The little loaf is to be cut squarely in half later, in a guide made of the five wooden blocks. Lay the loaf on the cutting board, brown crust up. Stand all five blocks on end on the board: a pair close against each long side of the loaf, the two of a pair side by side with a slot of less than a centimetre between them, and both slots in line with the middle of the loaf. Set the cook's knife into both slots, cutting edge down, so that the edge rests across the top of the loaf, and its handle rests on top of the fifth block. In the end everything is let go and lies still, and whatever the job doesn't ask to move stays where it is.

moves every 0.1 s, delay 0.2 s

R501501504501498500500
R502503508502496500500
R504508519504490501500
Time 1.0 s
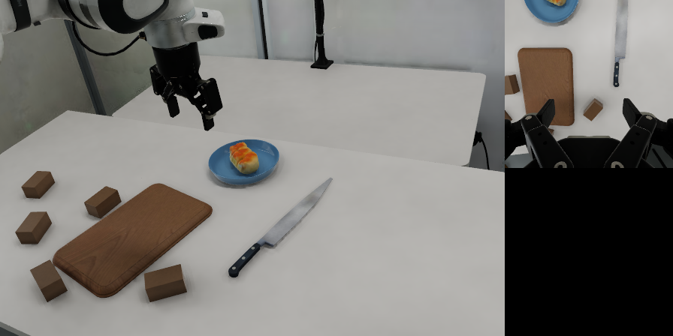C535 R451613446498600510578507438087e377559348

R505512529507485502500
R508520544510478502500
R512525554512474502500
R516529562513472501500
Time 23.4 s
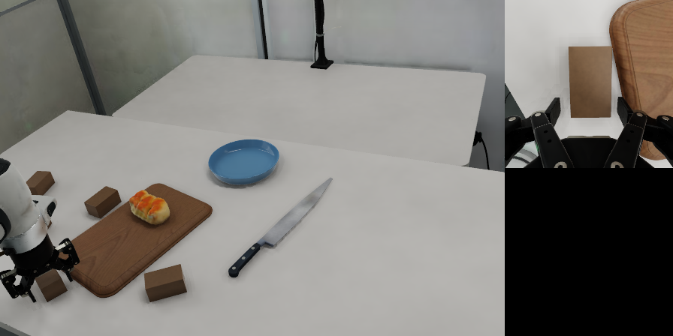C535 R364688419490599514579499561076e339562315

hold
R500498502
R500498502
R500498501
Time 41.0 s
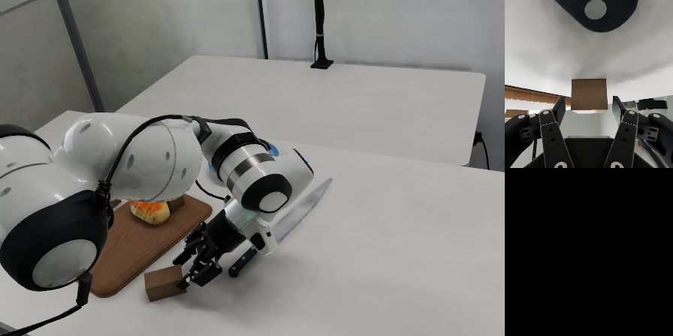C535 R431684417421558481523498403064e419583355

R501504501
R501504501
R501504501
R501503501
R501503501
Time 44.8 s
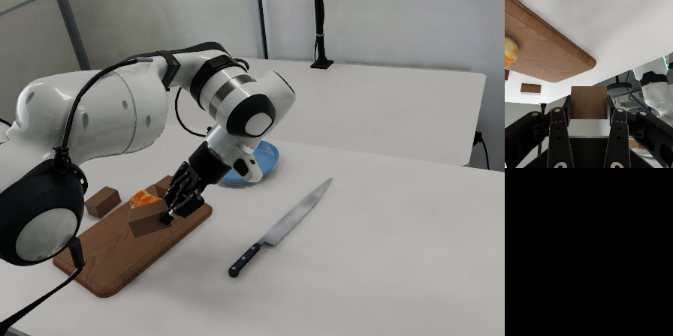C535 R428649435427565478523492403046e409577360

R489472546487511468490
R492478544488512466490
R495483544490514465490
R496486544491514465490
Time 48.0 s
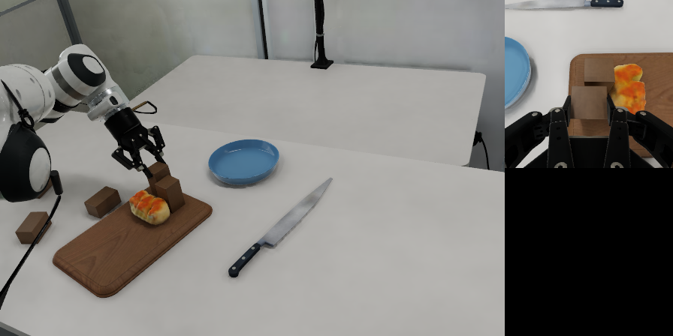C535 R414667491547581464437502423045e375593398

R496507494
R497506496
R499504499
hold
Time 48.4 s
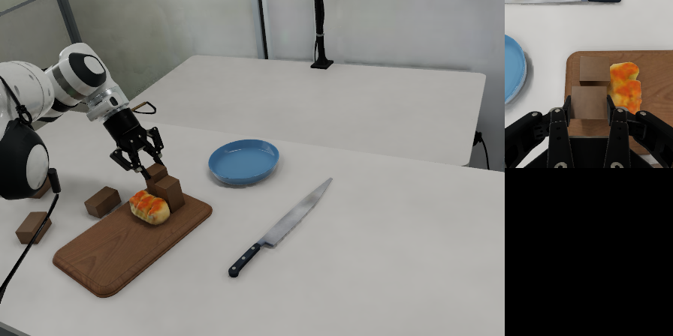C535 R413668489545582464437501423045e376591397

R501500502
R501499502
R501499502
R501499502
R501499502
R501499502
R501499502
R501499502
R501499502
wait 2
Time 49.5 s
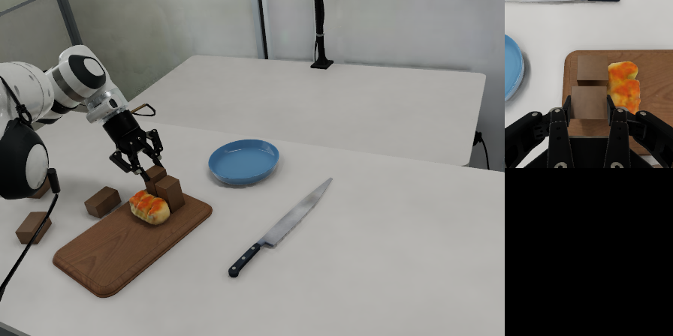C535 R413668489545582464437501423045e376591397

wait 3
R500504498
R499506496
R499506496
R498507496
R498507495499500501490
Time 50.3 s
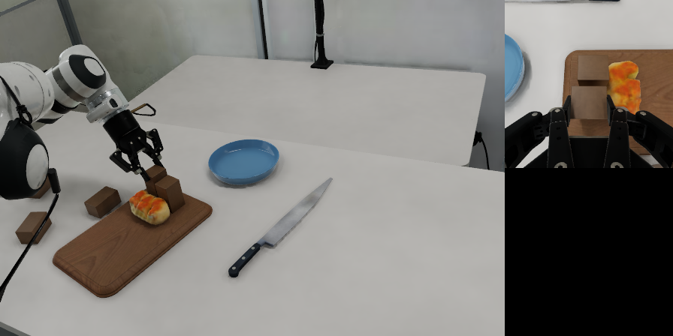C535 R413668489545582464437500423045e376591397

R498508495
R498508496
R498507496
R498507496
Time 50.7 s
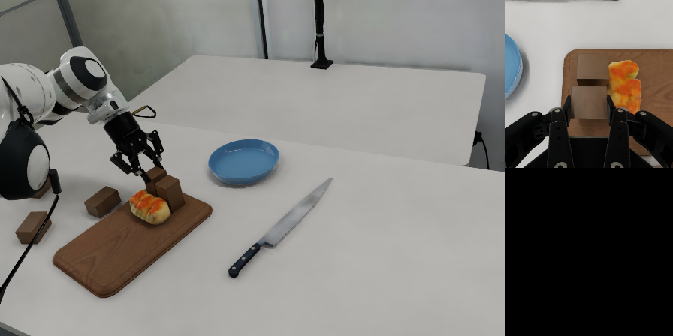C535 R413670489545582463437500423045e376591397

R498505496
R499504497
R499504497
R499504497
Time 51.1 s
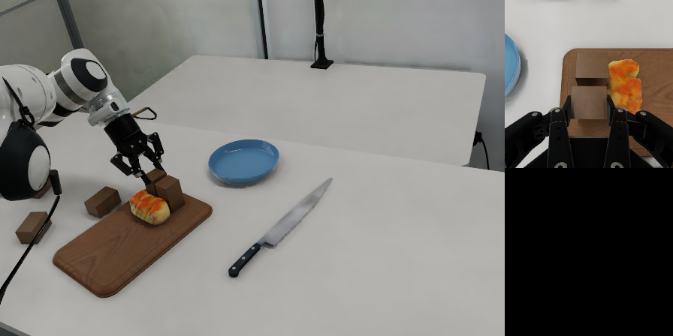C535 R413670488544581463437499423045e376592397

R499503497
R499502497
R499502497
R499502497
R500500500
hold
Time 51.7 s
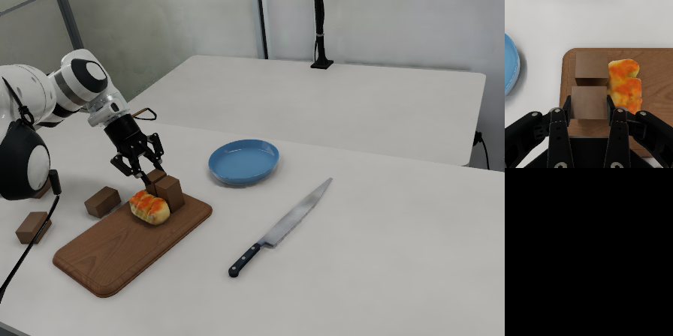C535 R413671488544582463437499423045e376591397

hold
hold
R500500500500500500519
R500500500500500500519
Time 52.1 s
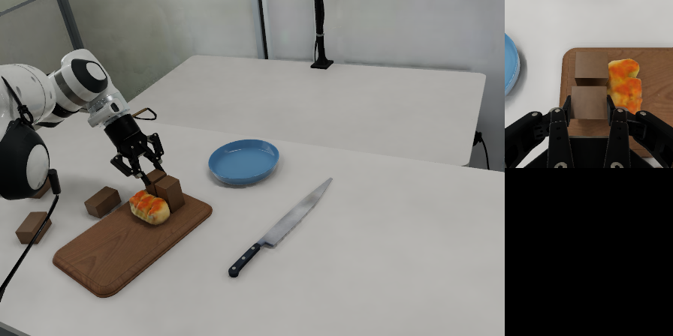C535 R413671488544582463437500423045e376591397

R500500500500500500519
R500499501500500500514
R501498502
R501497502
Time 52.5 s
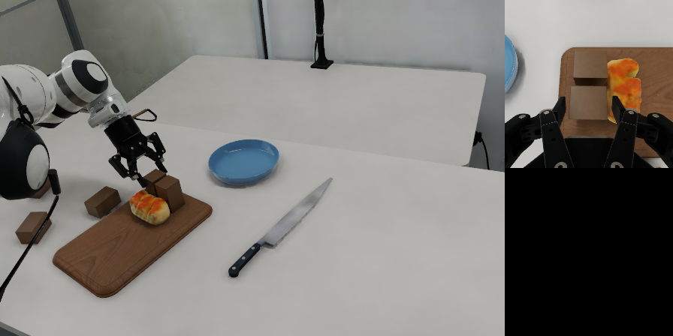C535 R413671488544582463437499423064e376591397

R498489504
R496481505
R489472507500497501500
R482466508499493503500
R467467508498483509500
R456471509498474514500
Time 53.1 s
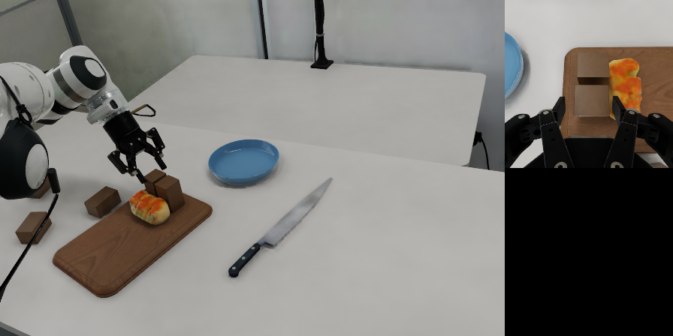C535 R411667490544583466438501422064e375590396

R449479508498467516500
R446486507499463515500
R445493504499461514500
R444496502500460512500
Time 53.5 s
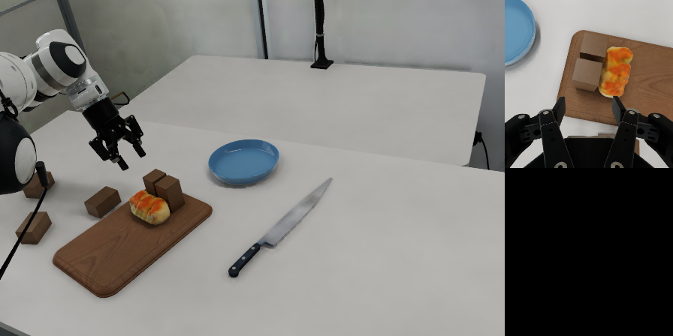C535 R397660495539589478461494408064e373585392

R443498501500459510500
R442499501501459509500
R441499501502458507500
R441499501503458505500
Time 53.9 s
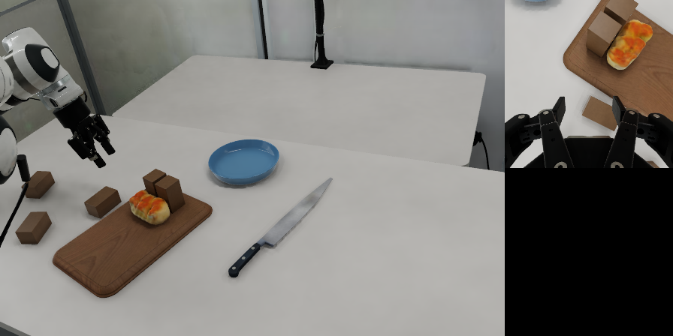C535 R378660500533594494500494400064e371578386

R441499501503458503500
R440499501504458501500
R440499503505458499500
R441500504506458497500
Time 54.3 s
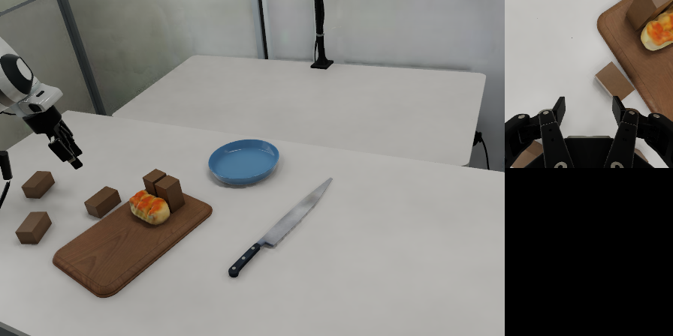C535 R357661503526596512540500408064e368574381

R444500505507458494500
R445501507508458492500
R446503508509458489500
R446505509510458488500
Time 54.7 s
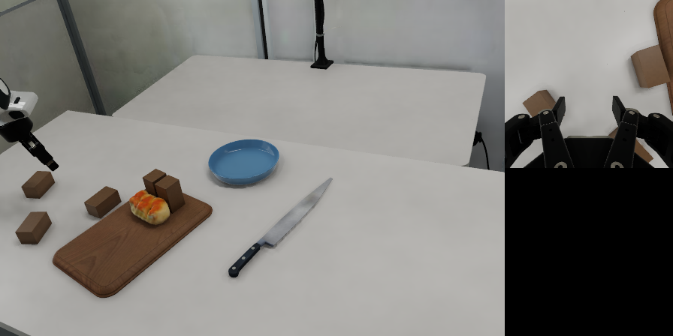C535 R338662506517595528572507431064e366571379

R452509509510462487500
R457514509510465487500
R470519510507474489500
R479523511505482492500
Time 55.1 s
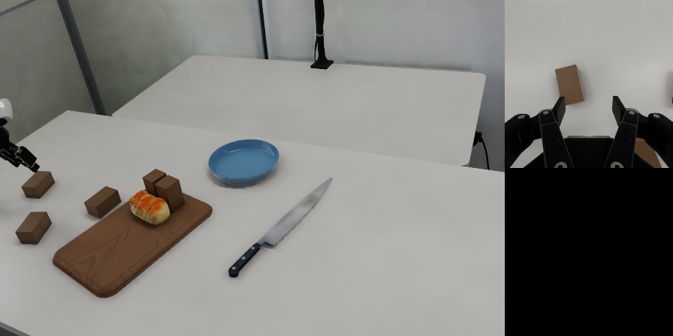C535 R321665508512589543592505462064e364572379

R489524512503489494500
R494524512502493495500
R497518512502495496500
R497513511502496497500
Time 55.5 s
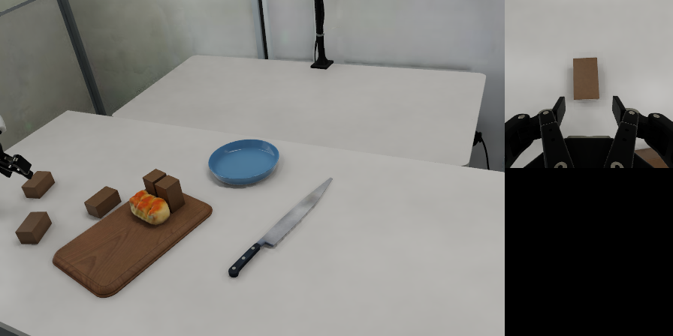C535 R317672508511588547597502474064e363574382

R497505511503497498500
R496501510503498498500
R496498510503498497500
R496498509502498497500
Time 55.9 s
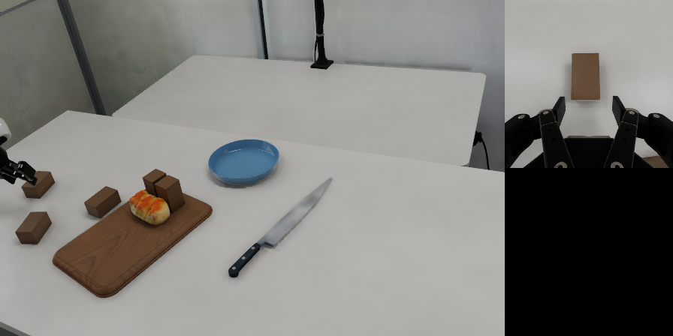C535 R317676509510588547597502476064e363575383

R496498509502499497500
R497498509502499497500
R497498508502499498500
R498499506
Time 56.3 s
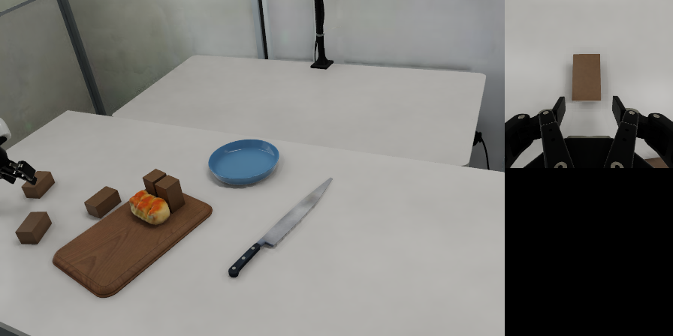C535 R317676510510587548597501477064e363575384

R500500504
R501500502
hold
hold
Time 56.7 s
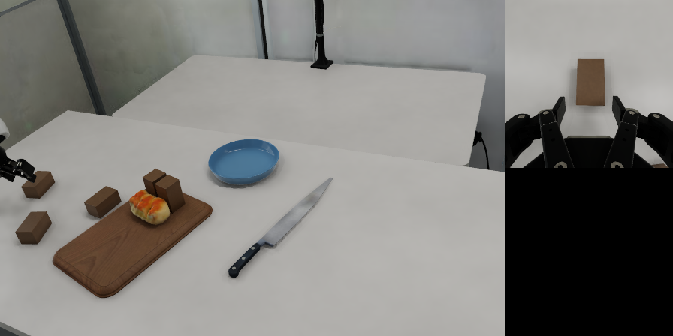C535 R316676512511586549598501478064e362576385

hold
hold
hold
hold
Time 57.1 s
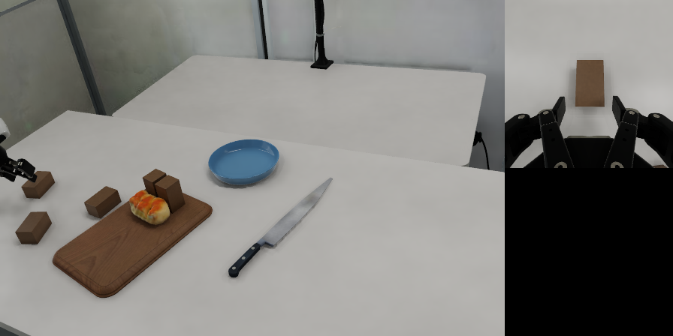C535 R316676512511587549597500477064e362577385

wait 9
R501504500
R501509500
R501516501
R501524502
R501528503
R499529504
R498525505
